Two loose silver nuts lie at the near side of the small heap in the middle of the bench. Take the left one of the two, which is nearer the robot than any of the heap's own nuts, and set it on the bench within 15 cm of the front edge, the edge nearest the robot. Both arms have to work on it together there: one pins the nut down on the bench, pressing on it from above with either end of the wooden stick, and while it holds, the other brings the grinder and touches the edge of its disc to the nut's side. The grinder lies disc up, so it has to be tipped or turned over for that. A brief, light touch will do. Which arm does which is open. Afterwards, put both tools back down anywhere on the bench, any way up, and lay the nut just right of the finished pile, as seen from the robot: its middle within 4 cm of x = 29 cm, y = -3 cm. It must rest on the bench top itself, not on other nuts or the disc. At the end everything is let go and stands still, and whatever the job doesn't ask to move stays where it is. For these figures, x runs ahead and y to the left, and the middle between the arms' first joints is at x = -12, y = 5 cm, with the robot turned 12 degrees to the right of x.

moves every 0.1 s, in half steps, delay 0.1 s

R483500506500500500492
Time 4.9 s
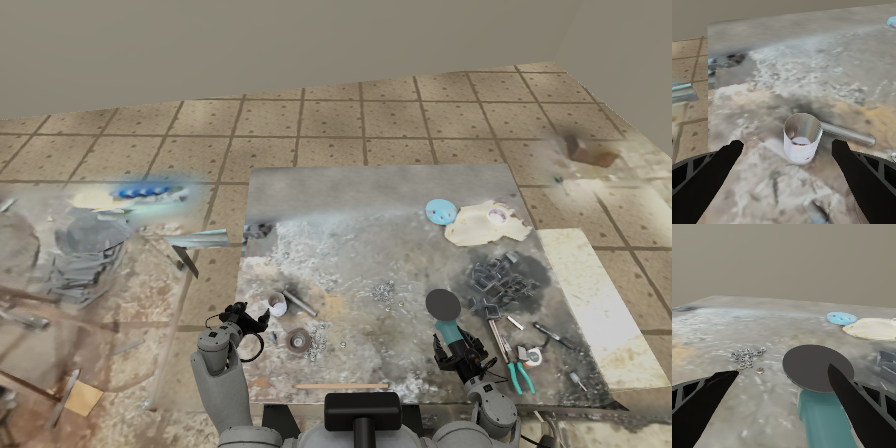C552 R584761355477526594597499524082e567743220 L433766378523560576596499472083e447756260

R464502512500500500492
R426510526494498499488
R402516539489498498492
R391528554481494496488
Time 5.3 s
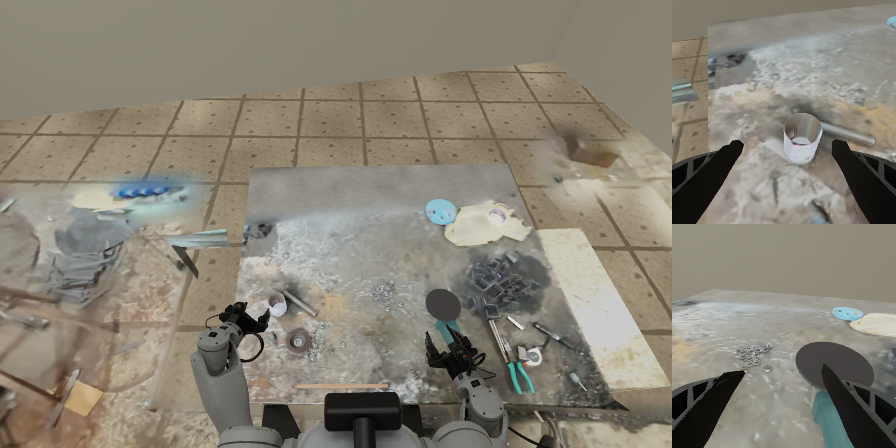C552 R574764358478530593597498524070e566745222 L433766378523560576596499472083e447756260

R397546563470494494492
R413560572465492491488
R426574575463492492492
R449580576467494491488
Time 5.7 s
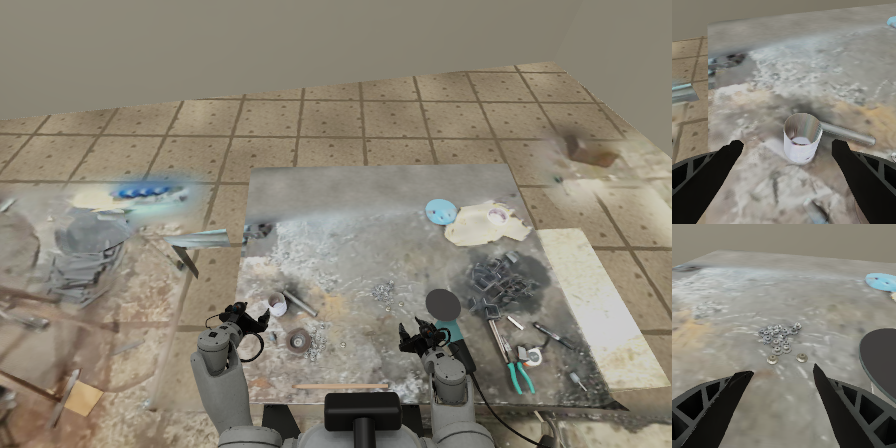C552 R556776370477552582596499527055e567752237 L433766378523560576596499472083e447756260

R459582574472494492491
R477566554480496494488
R488544537489496496492
R498522519495498497495
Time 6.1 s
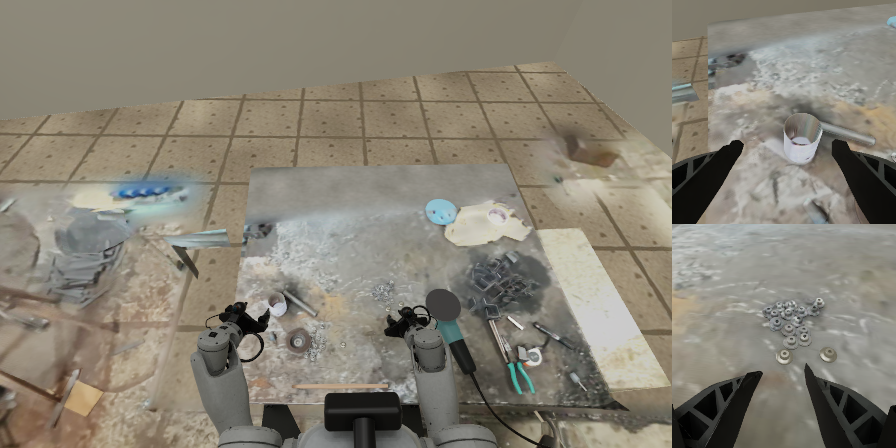C552 R549791382477567571595500531041e568756256 L433766378523560576596499472083e447756260

R501506506
hold
hold
R498508511
R496516519
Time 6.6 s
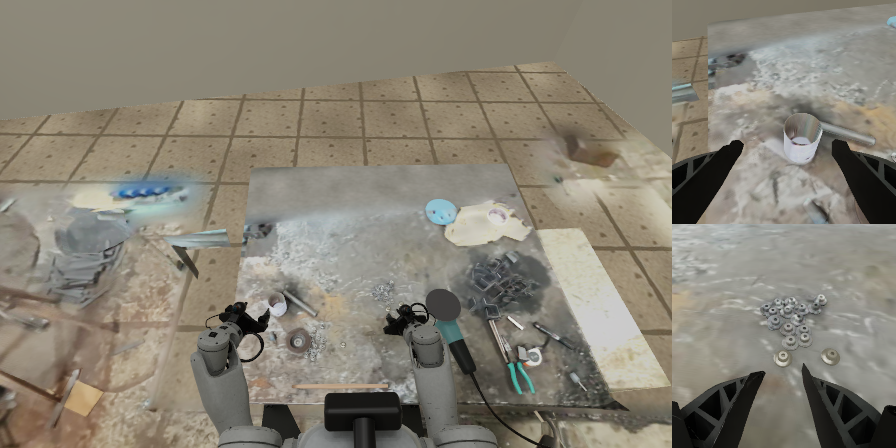C552 R549793384477568570595500531038e568756259 L433766378523560576596499472083e447756260

R490528531
R485538536
R487534527
R493526516
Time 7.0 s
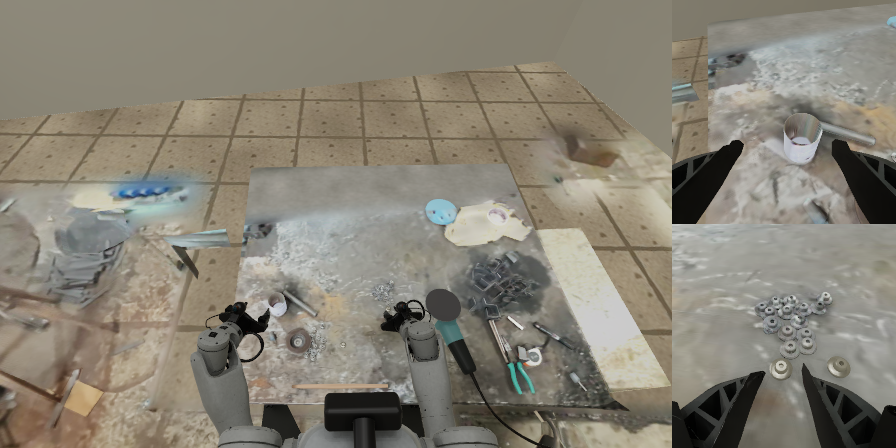C552 R547799389478568570595499531038e567757264 L433766378523560576596499472083e447756260

R497512507500500500471
R497504503500500500471
R498502500498502500483
R498502500498502500489
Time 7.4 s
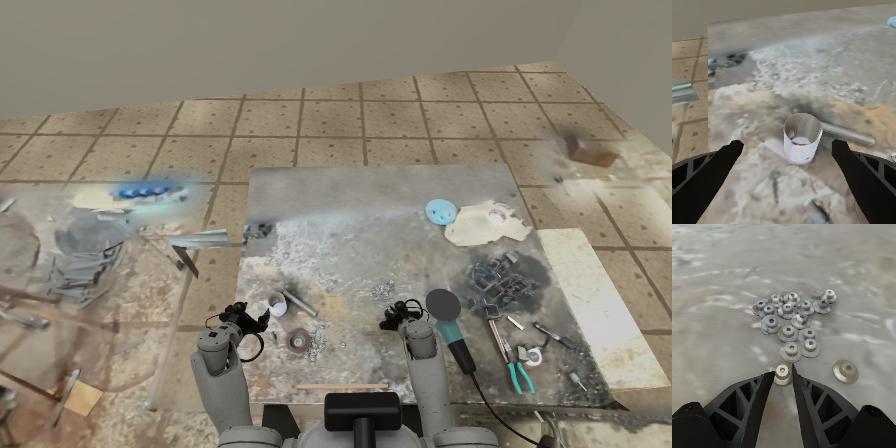C552 R547801391478568570595499531020e566757265 L433766378523560576596499472083e447756260

R498502500500500500489
R500502500500500500489
hold
hold
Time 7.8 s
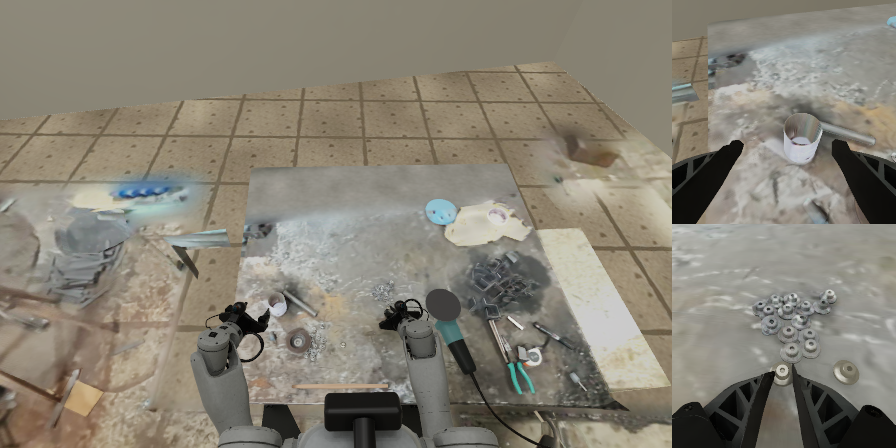C552 R547801391478568570595500531020e566757265 L433766378523560576596499472083e447756260

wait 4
R502478481 L516502488500508500495
R504454462 L530504477500514500495
R513444419502496500490 L560510454498528502493
R520452383502492500490 L585514437497538503495
R525478362500490500490 L597520426497544505493
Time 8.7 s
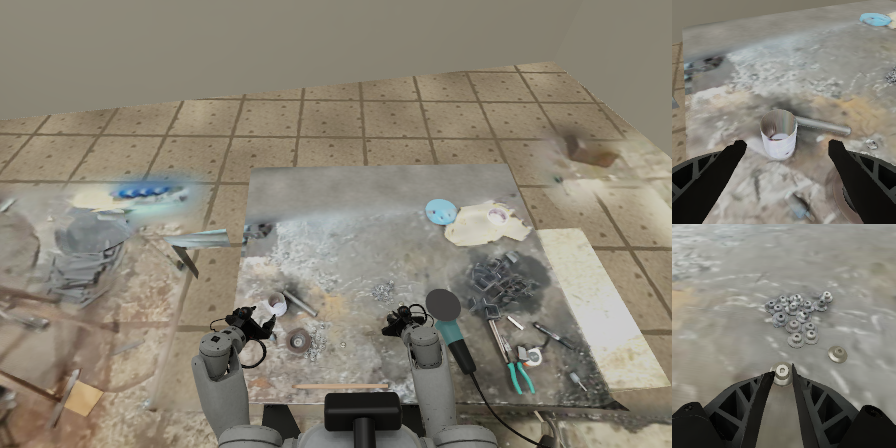C552 R548793380476568569595500532020e568756255 L442766372534560572591499458076e446756255

R523490358500488500490 L600522421497546505495
R525510358500490500490 L602526421497546503493
R523522360500492498490 L602528421497546503495
R519538389 L602532421497548503493e453478463
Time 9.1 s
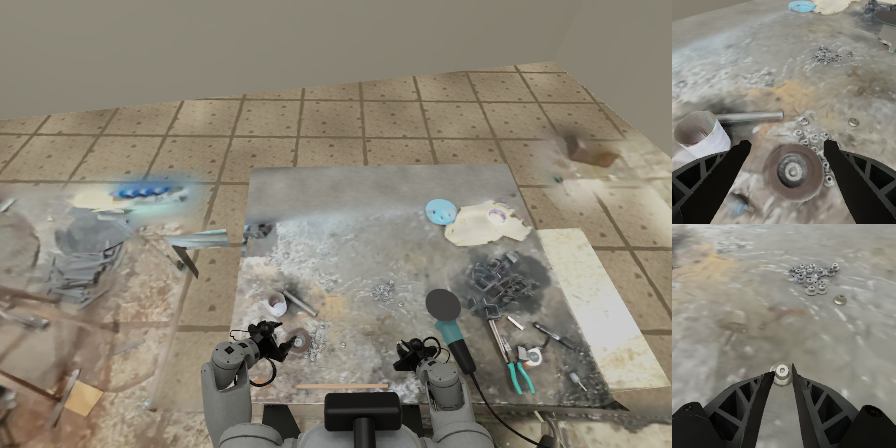C552 R553792352471567568592500539020e574747229 L463770357553562557573501431068e442753246

R512542422 L602532423497548503495e443476471
R506536460 L598540422495548507493
R504532479 L600540423497548505495
R501514494500500502518 L599544428497548503493
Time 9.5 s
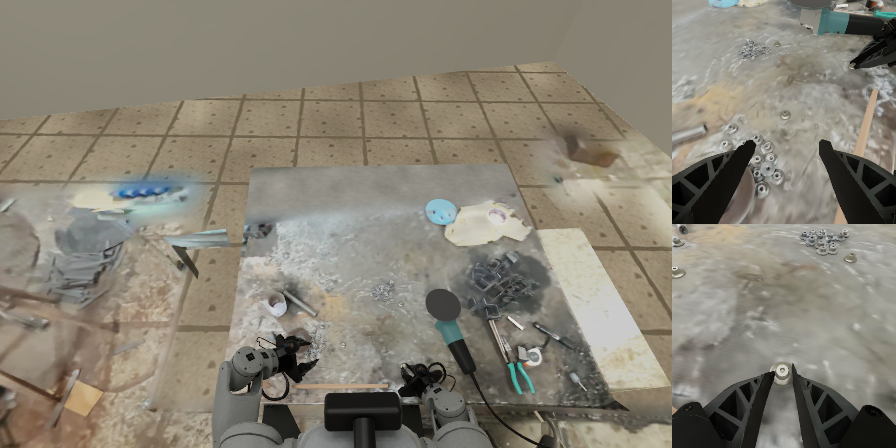C552 R555800339471568567591500540020e573739216 L484776342568564536545502411060e434750242

R499504496500500502518 L597548430497548503495e454488526
R500500498500500500513 L593550437499546504493e454490541
L583554439499544506495
L561542458498532502493
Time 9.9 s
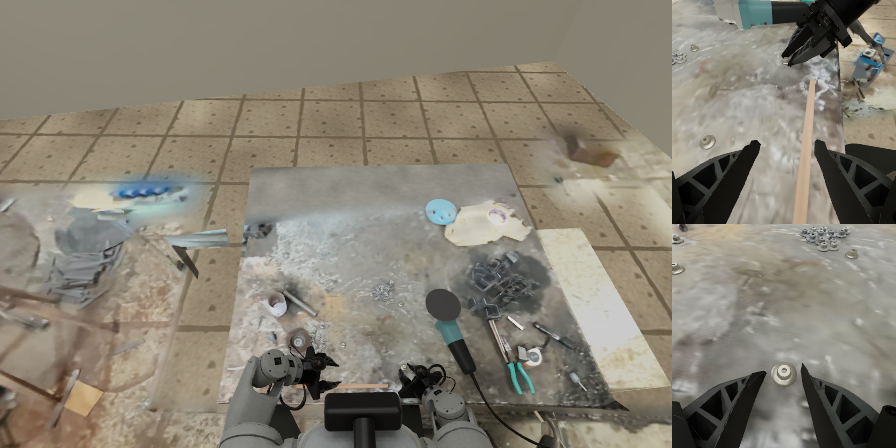C552 R555801338470568567591500541036e573739216 L503786328574566511514501401052e428749246

L542528475498522500495
L521514491500510502500e487498525
L508502498e485494516
hold
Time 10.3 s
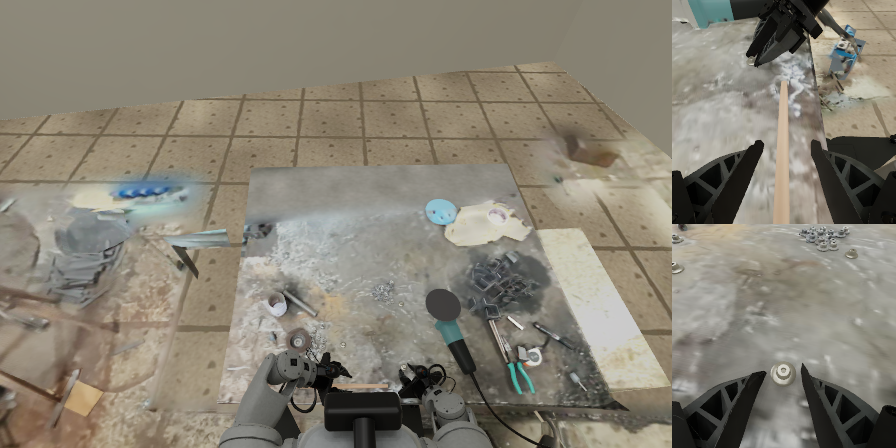C552 R555801338471568567591500541036e573739216 L511791323574567501501500400047e428750251

hold
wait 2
R506472501 L507508503
R513444503500502502500 L513518503
R542418526504504501508 L519534502
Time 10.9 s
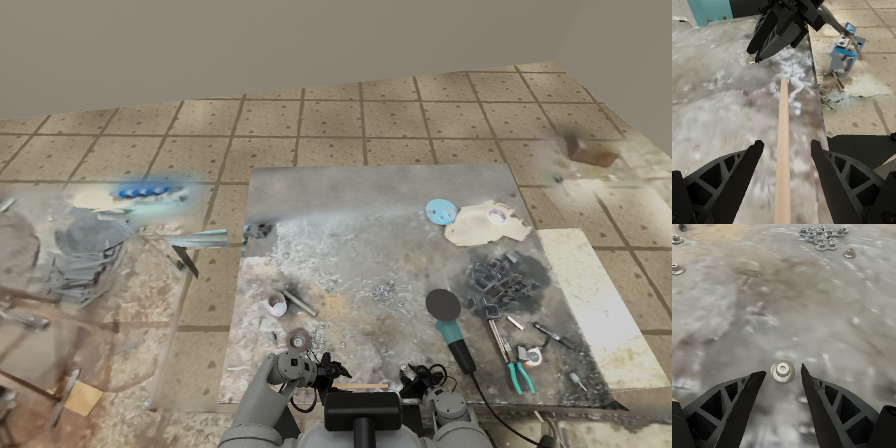C552 R556798338471569566592501540036e574739216 L511792323574567501500500400047e427749252

R568412541506506501508 L523544501e507506513
R590420558508506498518 L516538501e503504514
R600436564506506499514 L508528500498502500500
R609456569506506499521 L502516502500502500460
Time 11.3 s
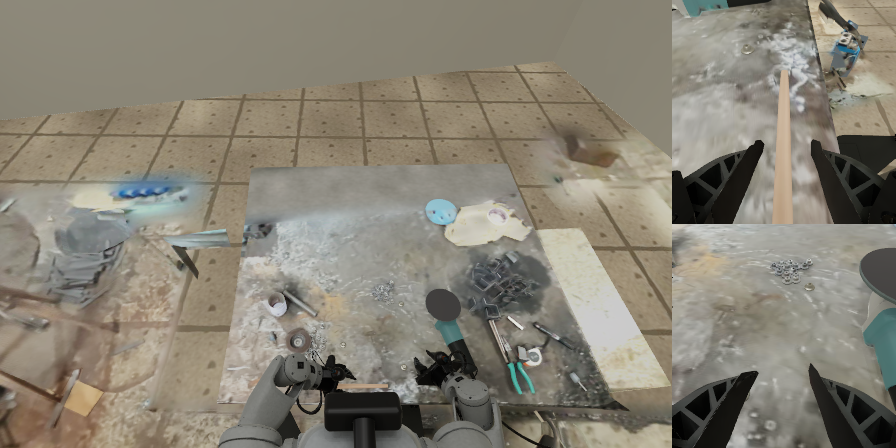C552 R569783345472567569593501536053e580740221 L515799323574567500500500400047e428750254

R613468568506506499514 L502506502500502500460
R611486560504506499519 L502500500500500500467
R610496554504506501512 L500500500500500500485
R582504538504504501507 L500500500500500500485
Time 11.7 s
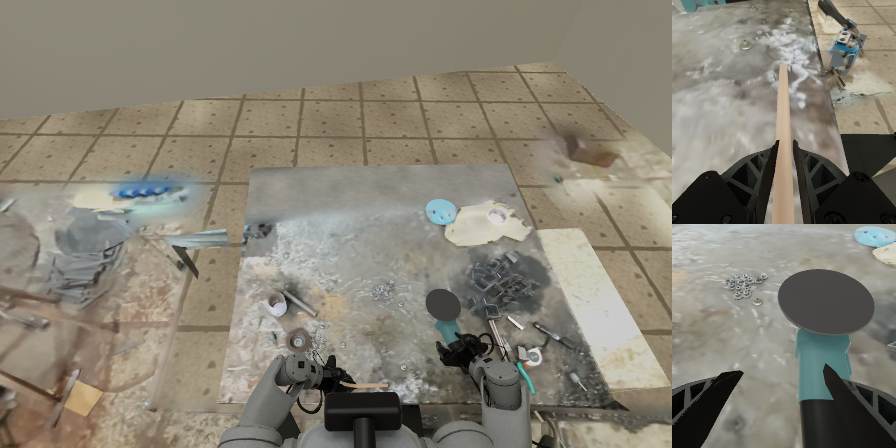C552 R591779357475566571594500533077e589742232 L515800324574567500500500400016e428750254

R556506523 L500502500500500500485
R525502511
R510496506
R501494504
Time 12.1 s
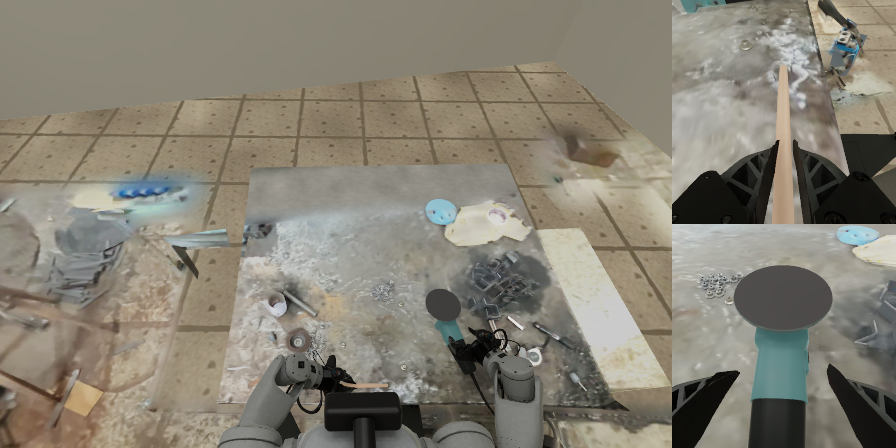C552 R600781360476565572595500531081e593742237 L515800324574567500500500400016e428750254

R499494504
R499494504
R499494504
R499494504
R499494504
R501496504
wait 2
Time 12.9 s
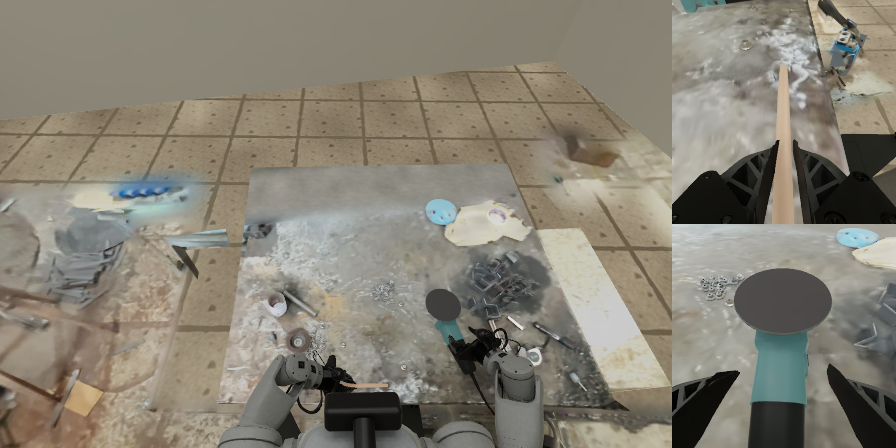C552 R600780361476565572595500532081e594742237 L515801324574567500499500400016e428750255

hold
R498508509498502498500 L504476507509506502490
R493516516 L507454515516510507490
R485536528487500497500 L513442530534520513490
R486554538478500492500 L517444539547530517490
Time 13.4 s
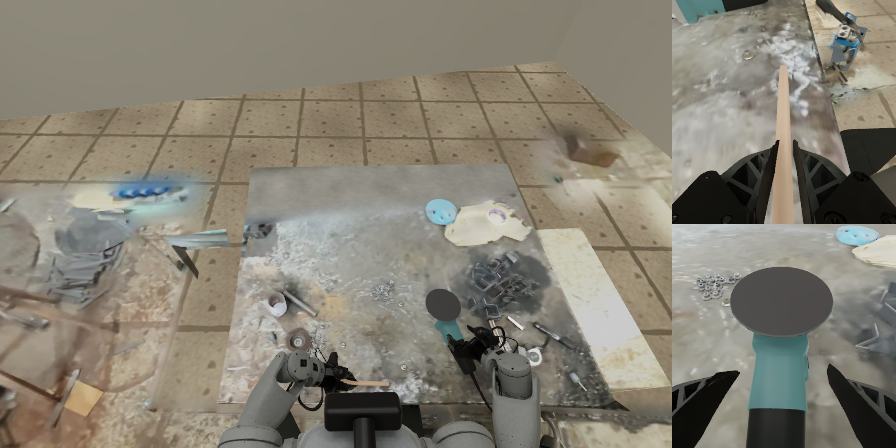C552 R600783363477567571595500531081e594743240 L516795326572570502494509401016e428750257

R484558540480498492500 L523446540551534520490
R483560534483498496500 L525450540551532520490
R491550522489500498500 L530452534549532518490
R495534515 L529456533549532520490e492486565
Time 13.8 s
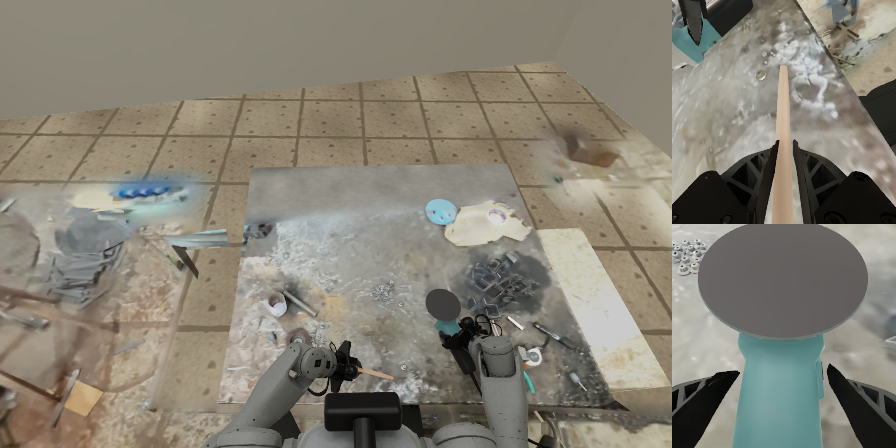C552 R597794370480576561595500531081e597744250 L520786333563577513470539413016e426749268

R497520505500500500460 L533456528549532520490e493484565
R496510501500500500460 L533458528551532520490
R498502500500500500460 L536460523551532520490
R500502500500500498460 L537462519549532518490
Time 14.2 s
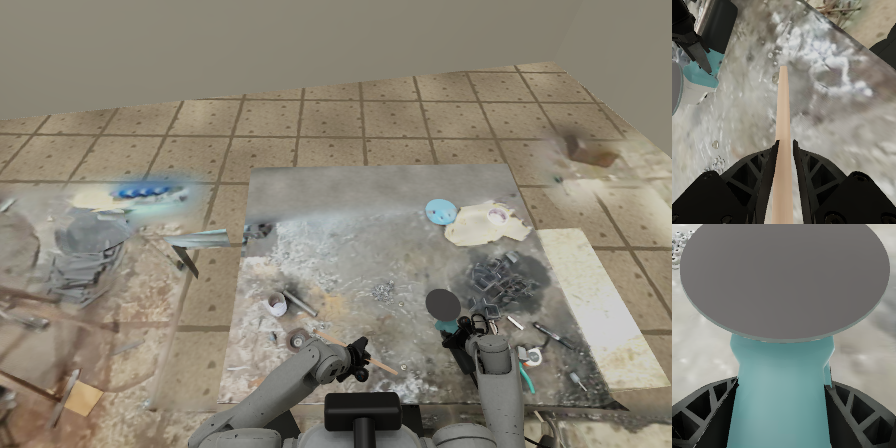C552 R596797371479577561595500531047e596745252 L526779339555579527446559440016e425747279

R502502500500500498460 L541464512549534518490
R502502500500500500460 L541468510549532520490
R502502500500502500460 L544472505549532518490
L544474503549532518490
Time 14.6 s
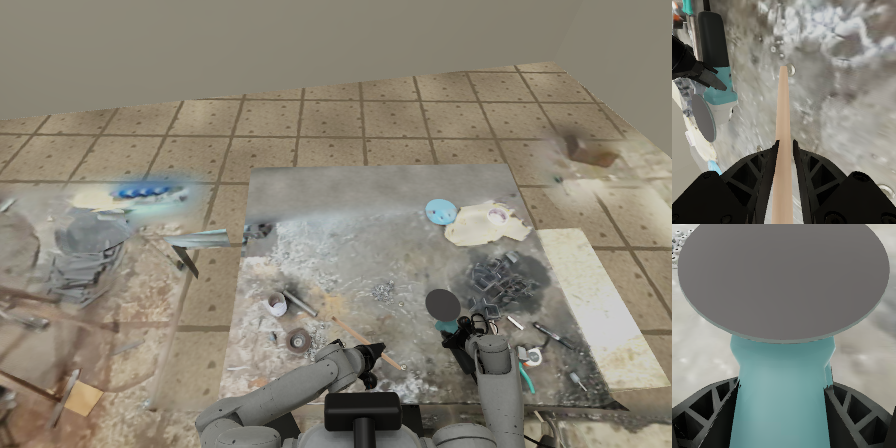C552 R596797371480577561595500532046e596745252 L534773342552574543427565478016e428745287

L543484501547532519490
L547488498545530517490
L535502499532520514490
L526508498520514508490
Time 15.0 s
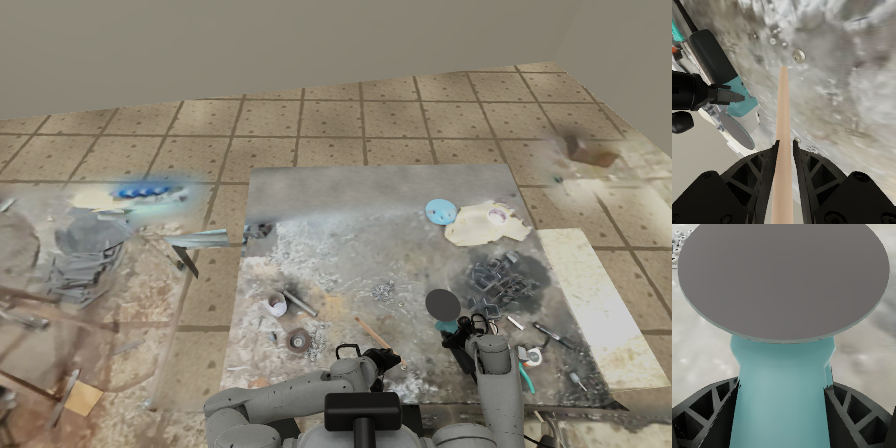C552 R596797371480577561595500531046e596745252 L542770342553565554418556514016e430744292

L512506499509506504490
Re506496499
Re506496499
hold
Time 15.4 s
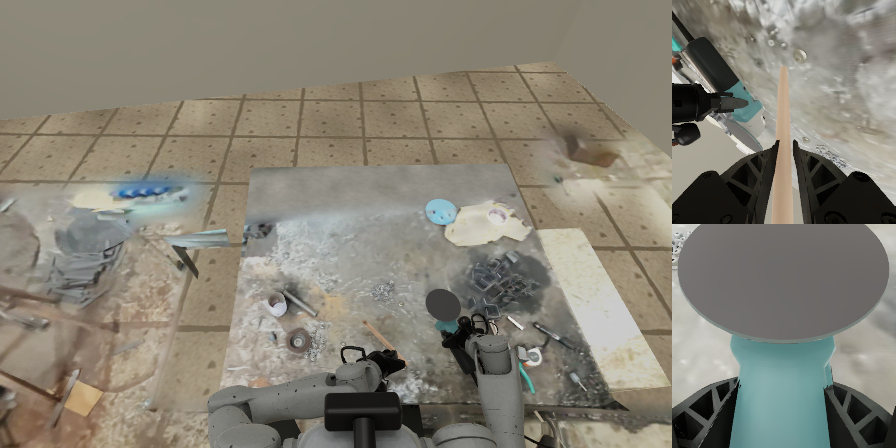C552 R596797371480576561595501531046e596745252 L544771342554563556417553520016e432744294

hold
hold
R499480494501496496490
R496456489504494491490
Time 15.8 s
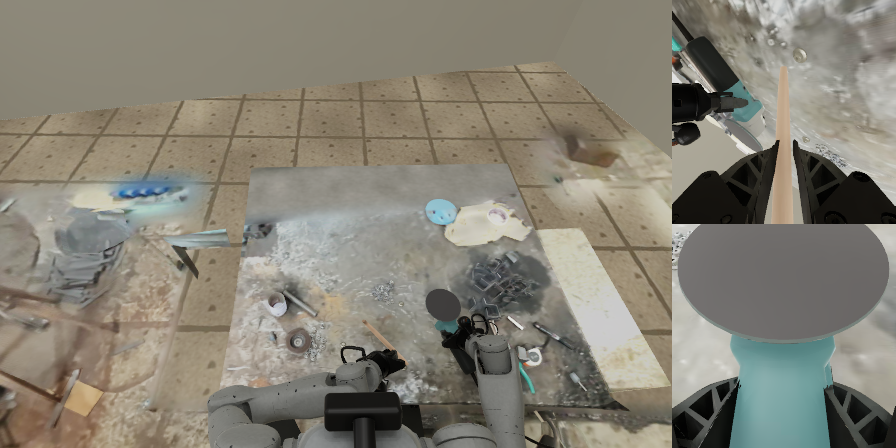C552 R596797371480577561595500531046e597744252 L544771342554563556417553520016e432744294

R495446487511482477490
R499436494523470464490
R503444495526466460490
R503454495524466460490
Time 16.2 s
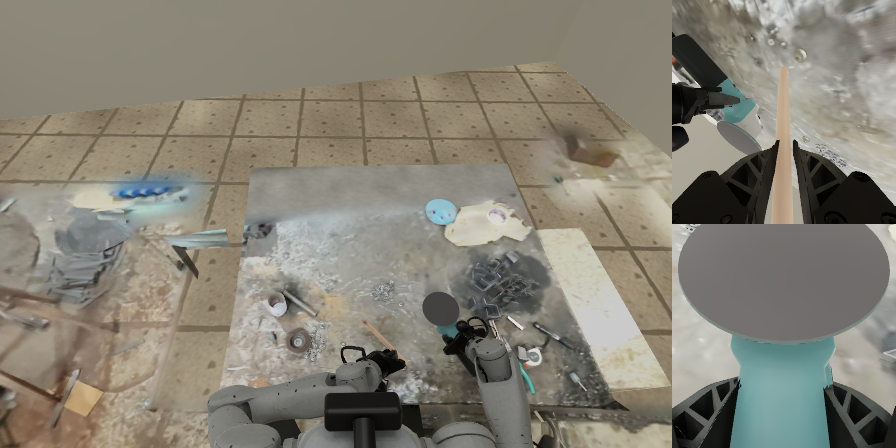C552 R596791366485576563588482544046e601739245 L544771342554563556417553520016e432744294

R500458498522466460490
R501456504524466460490
R499454506524466460490 L500502500
R498454509524468460490 L500506500
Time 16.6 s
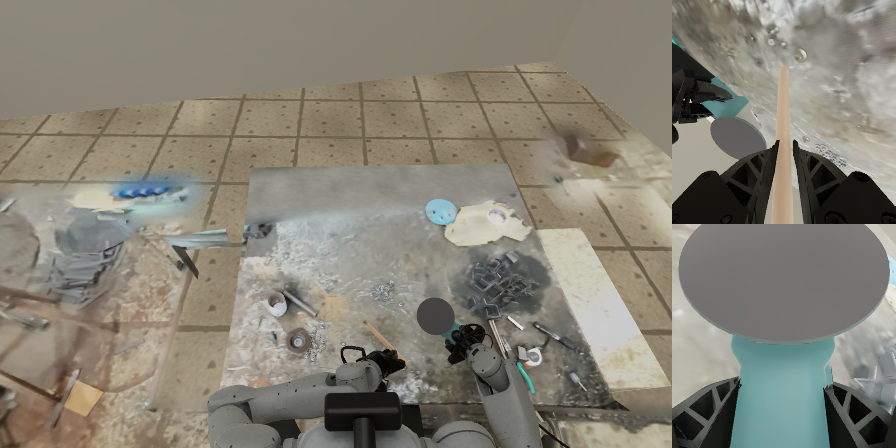C552 R596787364489571569566453559046e607732239 L544771342554563556417553520016e432744294

R492452512524468460490 L498516498
R488452511524466460490 L497524497
R484450512526466460490 L495530495
R482450510527466462490 L495532495
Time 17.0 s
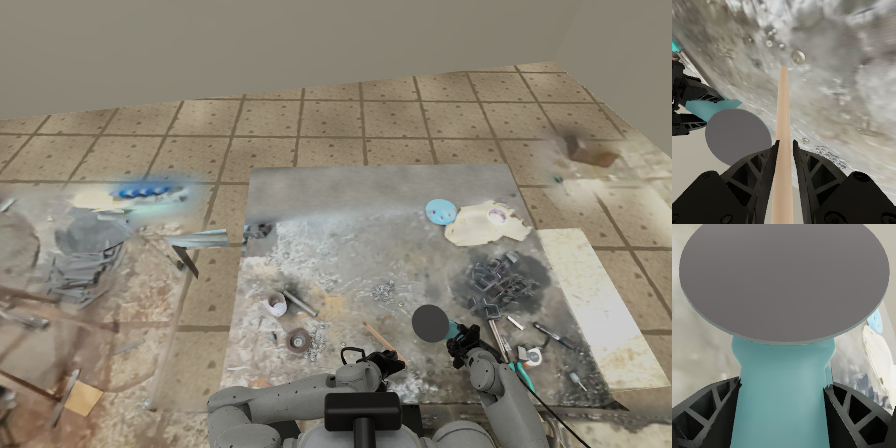C552 R595783363491565575535431564046e611725236 L544773342554562556418553521016e431744293

R475450509525466462490 L492528493
R473450508525466462490 L492524493
R464452506527466462490 L494518493
R460456504527466462490 L492518493
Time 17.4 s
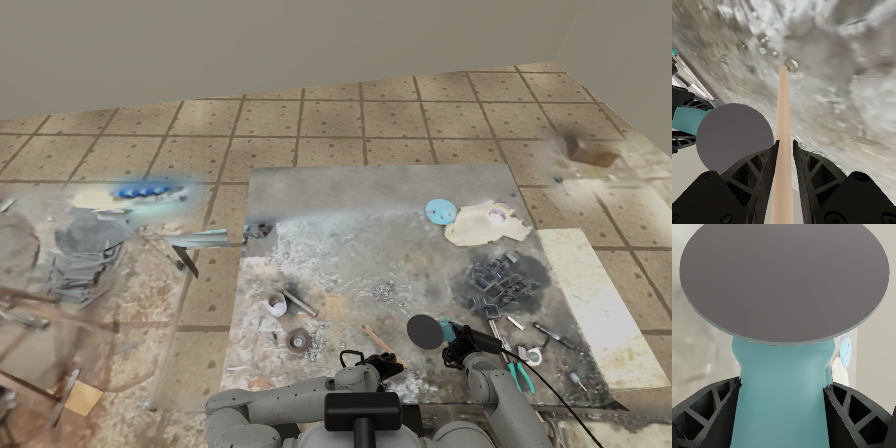C552 R591778363489557581499418558046e615718234 L544777341554562556418553521016e430744292

R453468498525466464490 L493516495
R449476491523468466490 L493516495
R459490488516480478490 L493516495
R470498492510490492490 L493516495
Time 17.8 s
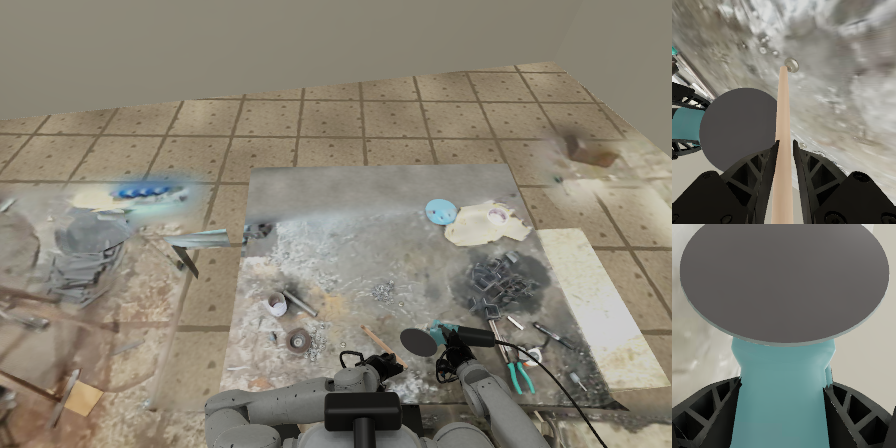C552 R584777360484551585466417544046e617713234 L544777341555561557418554521016e430744292

R484490501508496498490 L493516495
R492482510508498500490 L495514495
R497476515508500500490 L495514495
R497474515508498500490 L495514495
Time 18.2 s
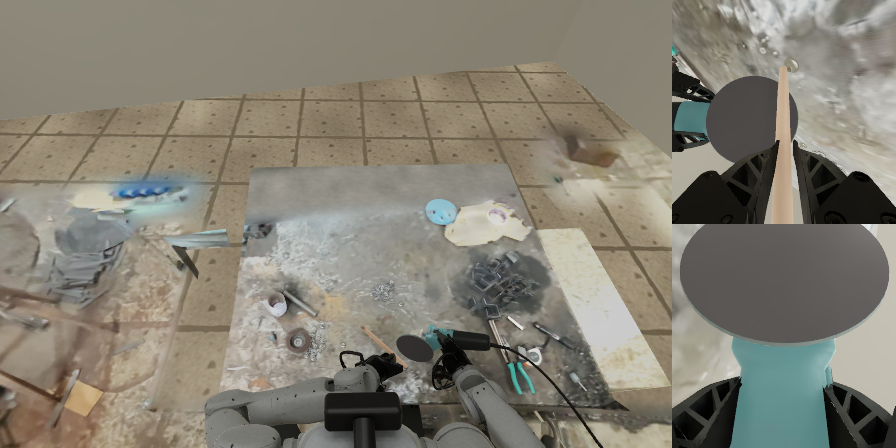C552 R581780357483551584464417542046e617712234 L544777341555561557418554521016e430744291

R497470515508498500490 L495514495
R497470517508500500490 L495514495
R497472517510500500490 L495514495
R495472515510498500490 L495514495
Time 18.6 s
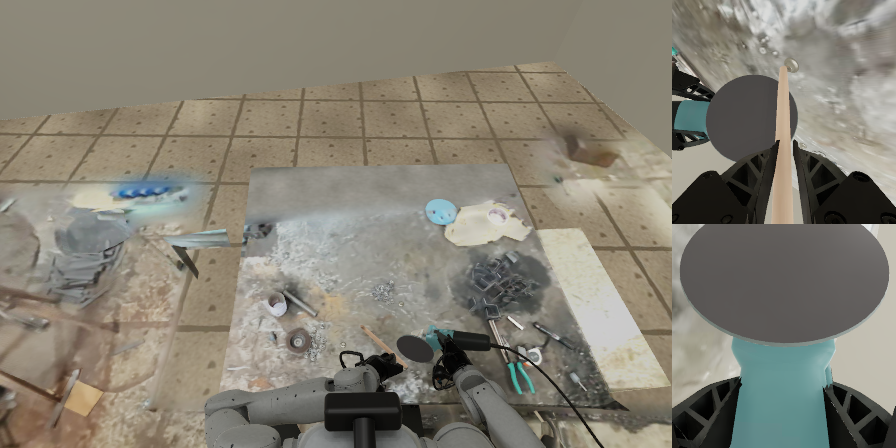C552 R582780357483551584464417543046e617712234 L544777341555561557418554521016e430744291

R493472516508498500490 L495514495
R495472515508500500490 L495514495
R496472517508500500490 L495514495
R494470518508498500490 L495514495
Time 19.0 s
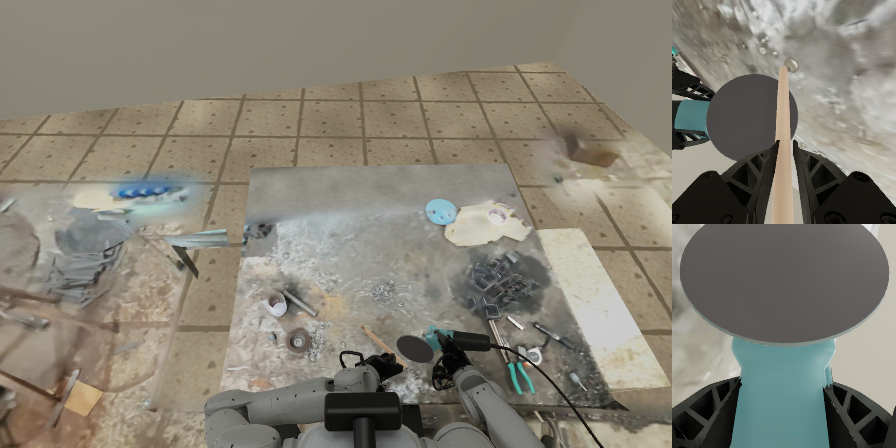C552 R582780357483551584464417543046e617712234 L544777341555561557418554521016e430744291

R493470516508498500490 L495514495
R495470515510498500490 L495514495
R493472516510498500490 L495514495
R491476514508500500490 L495514495
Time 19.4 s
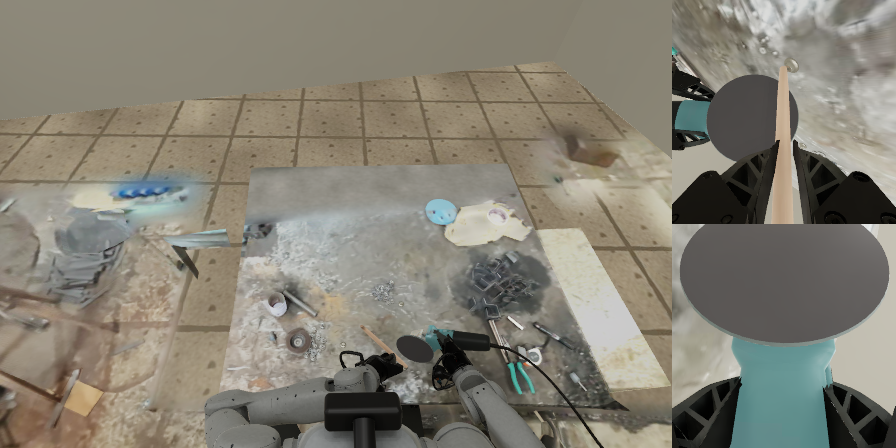C552 R581780357483551584463417542046e617712234 L544777341555561557418554521016e430744291

R485484505508500500490 L495514495
R479484498508498500490 L495514495
R477480497509498502490 L495514495
R481476498508498500490 L495514495
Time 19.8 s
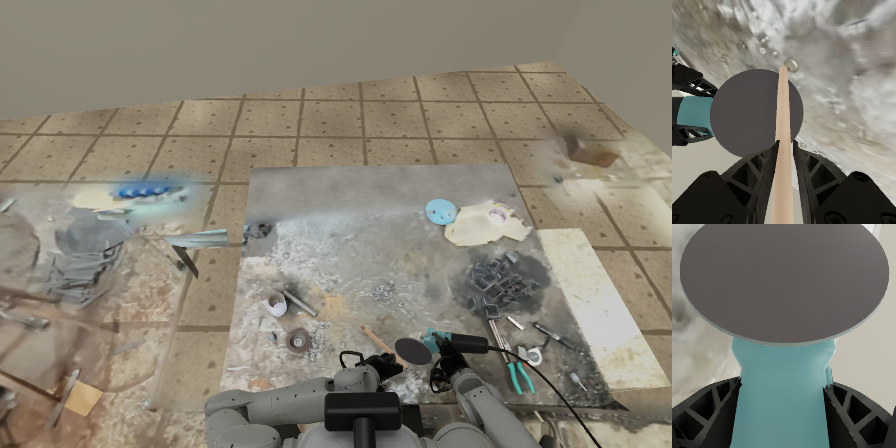C552 R580782355483551584463417543046e617712233 L544777341555561557418554521016e430744291

R486474501508498500490 L495514495
R489472504509498502490 L495514495
R490474508509498502490 L495514495
R490476510508498500490 L495514495
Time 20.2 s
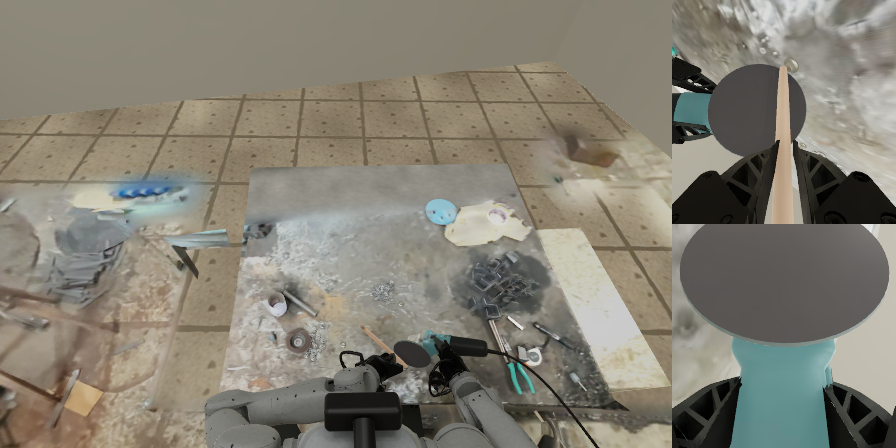C552 R579781354483550585463417542046e616712232 L544777341555561557418554521016e430744291

R490476510508498500490 L495514495
R490476510506500501490 L495514495
R497476523506500501490 L495514495
R501474535507498503490 L495514495
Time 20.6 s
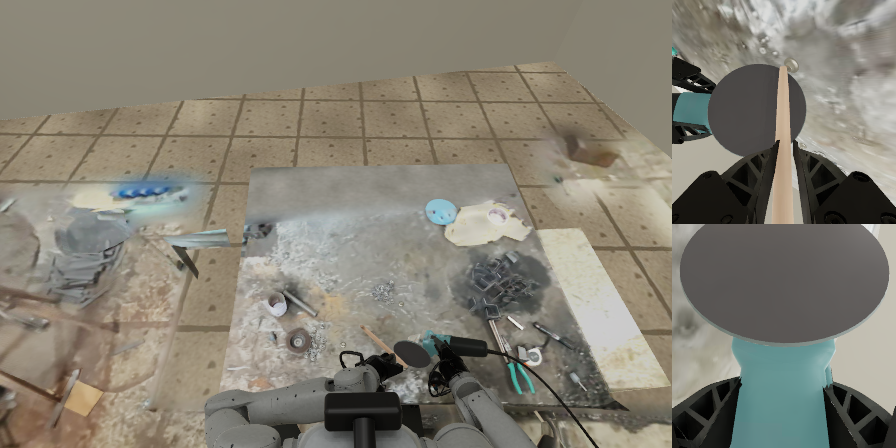C552 R579781354484551585463417542046e616712232 L544777341555561557418554521016e430744291

R503472532508498500490 L495514495
R501472522510498500490 L495514495
R495474515508498500490 L495514495
R495474515508498500490 L495514495
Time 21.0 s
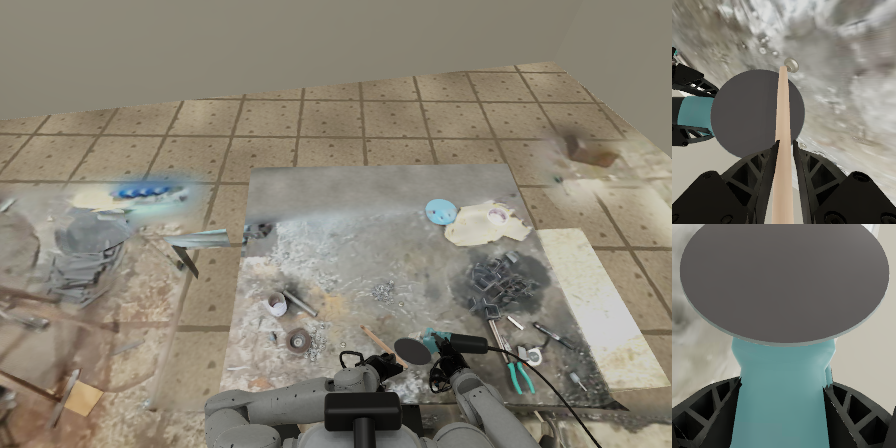C552 R580781356483551584464417542046e617713233 L544777341555561557418554521016e430744291

R495474515508500500490 L495514495
R493472516508500500490 L495514495
R493472516508498500490 L495514495
R494470518510498500490 L495514495
R494470518510498500490 L495514495
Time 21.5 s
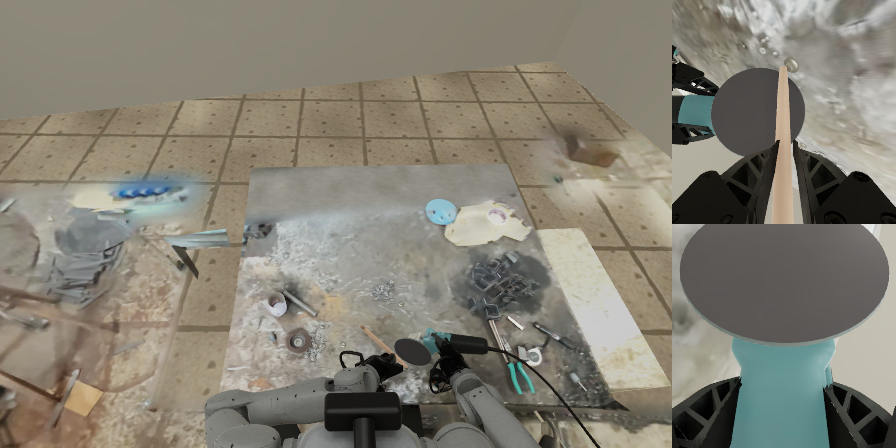C552 R580782356483551584464417543046e617713233 L544777341555561557418554521016e430744291

R496470517510498500490 L495514495
R496472517508498500490 L495514495
R495472515508500500490 L495514495
R496472517508500500490 L495514495
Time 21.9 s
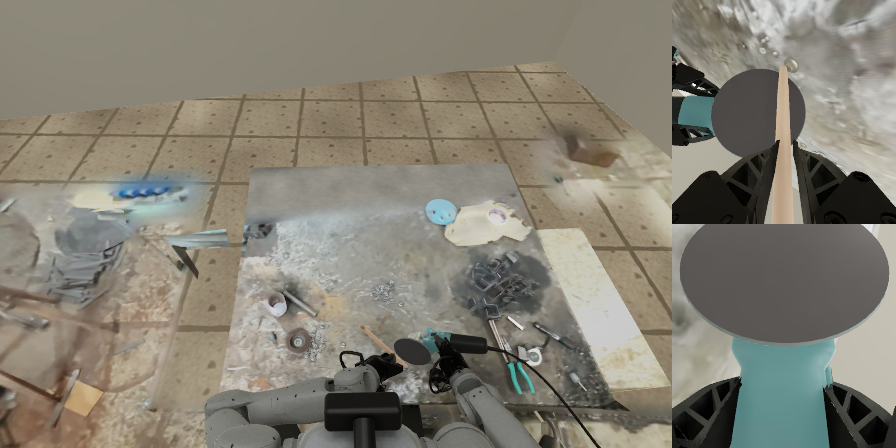C552 R580782356483551584464417543046e617713233 L544777341555561557418554521016e430744291

R496470517508498500490 L495514495
R493472516508498500490 L495514495
R495470515510500500490 L495514495
R495472515510500500490 L495514495
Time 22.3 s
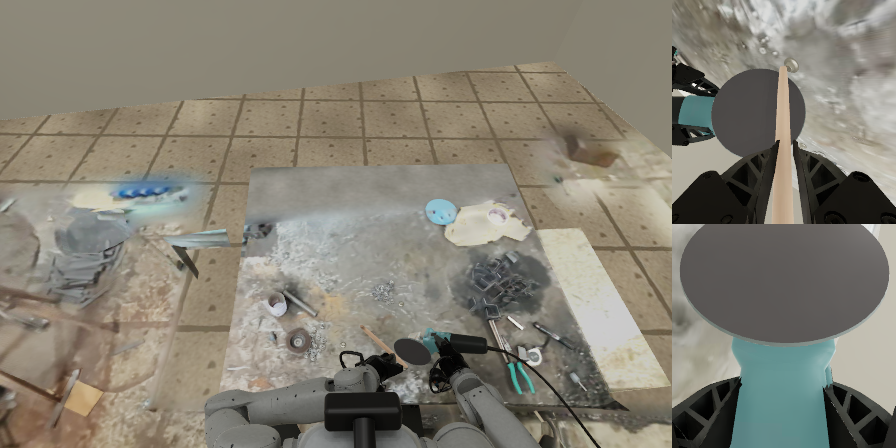C552 R580782356483551584463417543046e617713233 L544777341555561557418554521016e430744291

R493472516508498500490 L495514495
R493472516508498500490 L495514495
R493472514508498500490 L495514495
R490472510508498500490 L495514495
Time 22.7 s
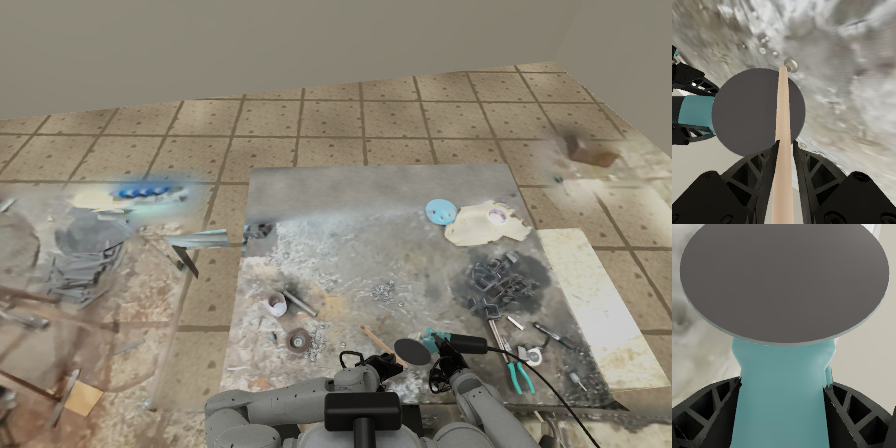C552 R580782356483551584463417543046e617713233 L544777341555561557418554521016e430744291

R487472505508498500490 L495514495
R485472499510500500490 L495514495
R488472501510500500490 L495514495
R486474501509498502490 L495514495
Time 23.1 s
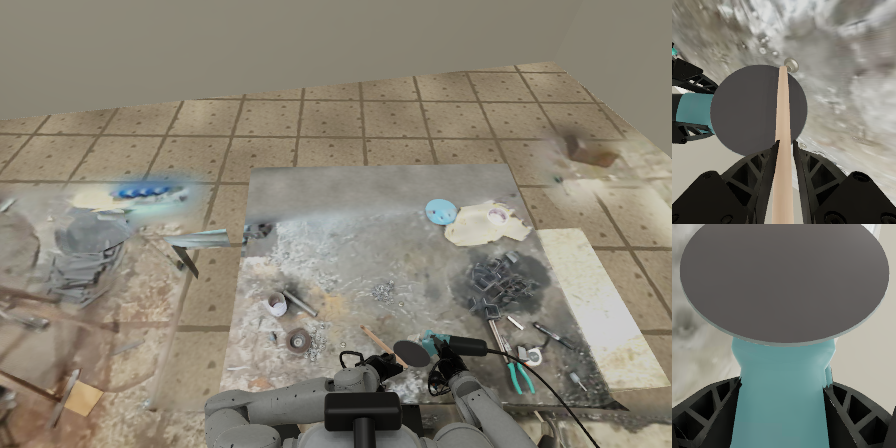C552 R579782354484551585463417542046e617712232 L544777341555561557418554521016e430744291

R484474503507498503490 L493514495
R482476504507498503490 L493514495
R485478507506498501490 L493514497
R490480508506498501490 L493514497
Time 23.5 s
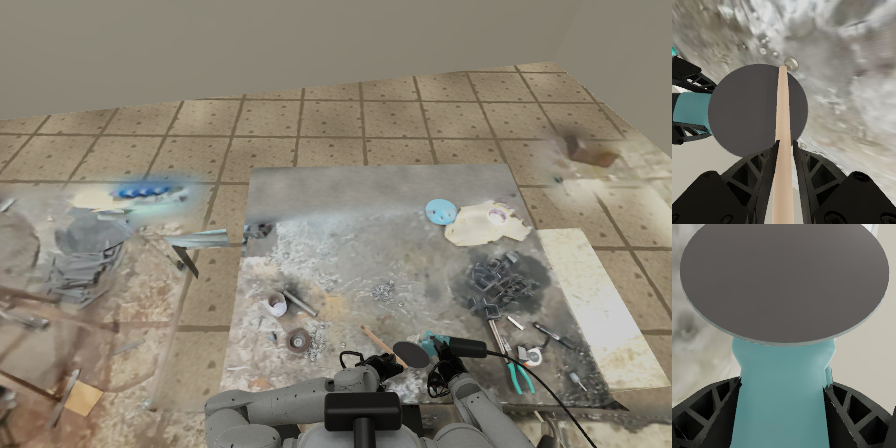C552 R578781353484550585463417542046e616712231 L544777341555561557418554521016e430744291

R490480508506498501490 L493514497
R490480508506496501490 L493514497
R496478519506496501490 L493514497
R502478530506498501490 L495512497
R502478528506498501490 L495512497
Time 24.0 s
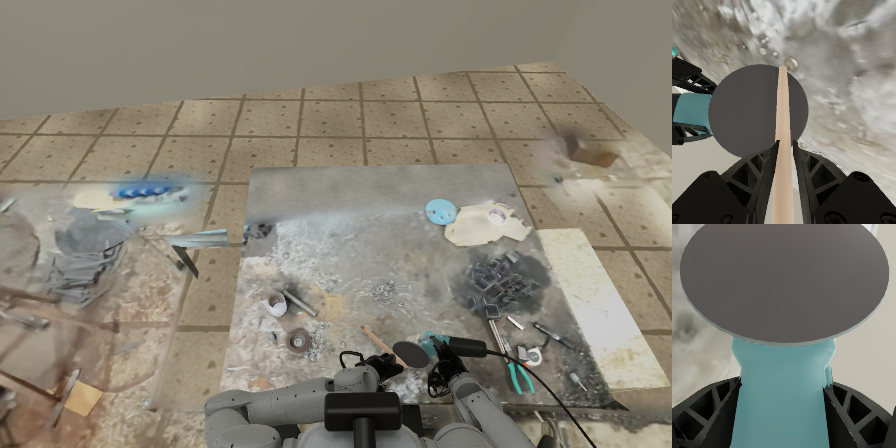C552 R578781354483550585463417542046e616712232 L544777341555561557418554521016e430744291

R499472523508498500490 L495512497
R494472518508498500490 L495512497
R496472517508500500490 L495512497
R496472517508500500490 L495512497
